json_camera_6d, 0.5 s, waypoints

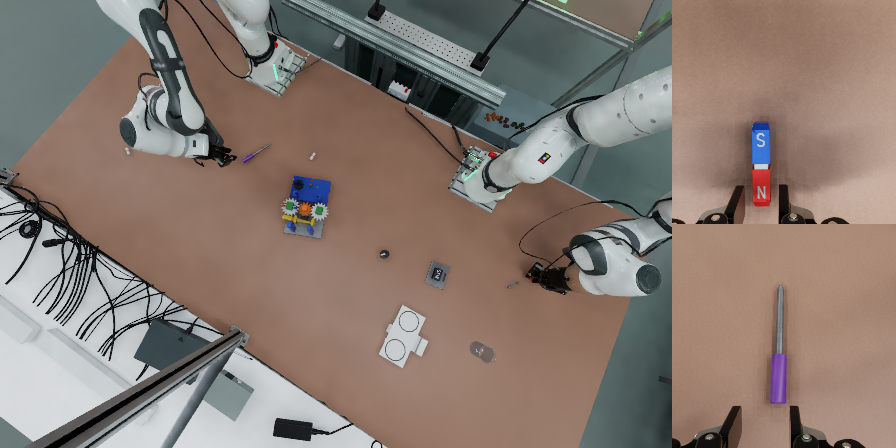R -409 -270 957, 35 -11 93, 60 79 -14, 36. L 741 203 928, 1 19 98, 71 69 -14, 26. Camera 971, -1 -19 -98
{"right": {"position": [-0.409, -0.270, 0.957], "rotation": [0.716, -0.607, -0.344, 0.602, 0.787, -0.137], "gripper": 0.036}, "left": {"position": [0.741, 0.203, 0.928], "rotation": [0.702, -0.700, 0.131, 0.712, 0.687, -0.141], "gripper": 0.026}}

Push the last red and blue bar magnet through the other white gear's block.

{"right": {"position": [-0.406, -0.266, 0.960], "rotation": [0.701, -0.621, -0.351, 0.610, 0.777, -0.157], "gripper": 0.035}, "left": {"position": [0.740, 0.204, 0.929], "rotation": [0.702, -0.700, 0.129, 0.712, 0.688, -0.142], "gripper": 0.026}}
